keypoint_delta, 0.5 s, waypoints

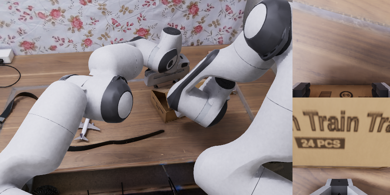R 198 809 779, -17 90 41, 92 -1 40, 0. L 89 822 943, -3 100 6, 92 1 39, 78. Camera 875, 0 69 72, 100 0 0

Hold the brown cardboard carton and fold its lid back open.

R488491518496497505496498504 L500499499503501493502501495
